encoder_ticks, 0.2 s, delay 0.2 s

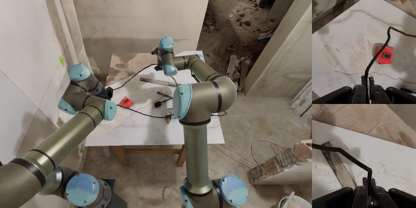R joints 100 -49 74 -136 -91 -213, 783 -29 1000, 36 5 -93, 66 -72 22, 6. L joints 71 -102 126 -129 -96 109, 439 267 1077, 21 -17 -96, 76 -60 27, 7. Camera -122 15 1898, 56 -1 -83, 0 -100 1
3191,1487,2893,497,1014,-381,6,2858,885,3487,583,957,3290,7

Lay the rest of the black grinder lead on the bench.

3224,1630,2753,512,980,-359,0,2818,964,3600,426,1026,3237,0
